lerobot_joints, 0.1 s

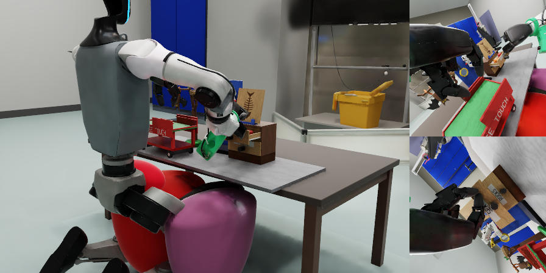R joints -37 -61 86 -1 -65 38 -38, 342 -159 116, 85 -19 -50, 27 96 10, 0, tips 7 84 126, 5 93 121, -42 41 60. L joints -49 84 -60 -17 29 -24 8, 271 126 191, 34 3 -94, -13 99 -2, 43, tips 2 -59 131, -2 -111 127, -42 -40 59. Camera -521 -933 352, 66 72 -20, 74 -67 0
{"right_j1.pos": -37.2, "right_j2.pos": -61.0, "right_j3.pos": 86.2, "right_j4.pos": -0.8, "right_j5.pos": -64.5, "right_j6.pos": 37.7, "right_j7.pos": -38.0, "right_grip.pos": 0, "right_thumb_x.pos": 7.2, "right_thumb_y.pos": 84.2, "right_thumb_z.pos": 126.3, "right_index_x.pos": 5.2, "right_index_y.pos": 93.1, "right_index_z.pos": 120.9, "right_middle_x.pos": -42.2, "right_middle_y.pos": 41.3, "right_middle_z.pos": 59.7, "left_j1.pos": -48.6, "left_j2.pos": 83.6, "left_j3.pos": -60.0, "left_j4.pos": -17.4, "left_j5.pos": 28.7, "left_j6.pos": -23.8, "left_j7.pos": 8.1, "left_grip.pos": 46, "left_thumb_x.pos": 2.0, "left_thumb_y.pos": -58.9, "left_thumb_z.pos": 131.5, "left_index_x.pos": -1.5, "left_index_y.pos": -110.9, "left_index_z.pos": 127.2, "left_middle_x.pos": -42.3, "left_middle_y.pos": -40.4, "left_middle_z.pos": 59.0}

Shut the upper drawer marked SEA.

{"right_j1.pos": -40.8, "right_j2.pos": -56.9, "right_j3.pos": 84.9, "right_j4.pos": 6.0, "right_j5.pos": -61.4, "right_j6.pos": 33.2, "right_j7.pos": -39.4, "right_grip.pos": 0, "right_thumb_x.pos": 7.2, "right_thumb_y.pos": 84.2, "right_thumb_z.pos": 126.3, "right_index_x.pos": 5.2, "right_index_y.pos": 93.1, "right_index_z.pos": 120.9, "right_middle_x.pos": -42.2, "right_middle_y.pos": 41.3, "right_middle_z.pos": 59.7, "left_j1.pos": -47.9, "left_j2.pos": 85.4, "left_j3.pos": -60.0, "left_j4.pos": -16.0, "left_j5.pos": 27.9, "left_j6.pos": -26.8, "left_j7.pos": 10.0, "left_grip.pos": 53, "left_thumb_x.pos": 2.1, "left_thumb_y.pos": -59.3, "left_thumb_z.pos": 131.4, "left_index_x.pos": -1.6, "left_index_y.pos": -111.2, "left_index_z.pos": 127.2, "left_middle_x.pos": -42.3, "left_middle_y.pos": -40.4, "left_middle_z.pos": 59.0}
